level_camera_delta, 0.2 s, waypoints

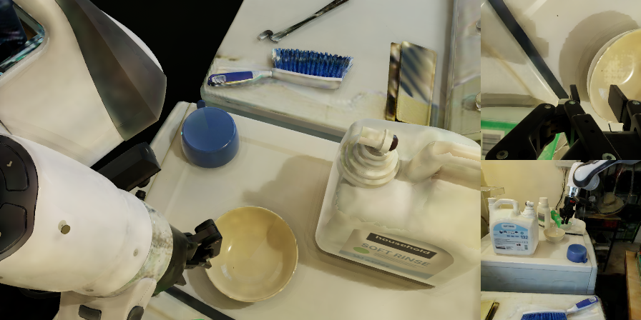R -68 527 104, 22 97 9, 84 -23 49, 36. Camera 715, 0 89 45, 100 0 0

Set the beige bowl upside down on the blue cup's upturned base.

R507506498504502501501
